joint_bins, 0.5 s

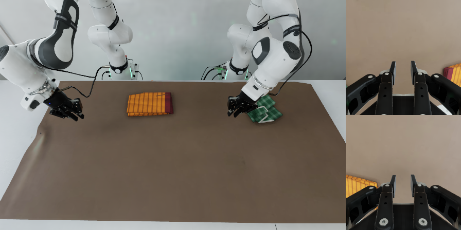R joints 4 6 -17 -107 19 107 -28, 567 -446 188, -1 31 -95, 17 -94 -31, 28. L joints -34 -2 17 -118 -19 121 -4, 540 225 183, 3 -31 -95, 0 -95 31, 28. Camera 1052 -40 879, -59 0 -81, -1 100 1

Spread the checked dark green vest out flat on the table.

128 128 128 128 128 128 128 82 128 129 128 129 129 128 126 82
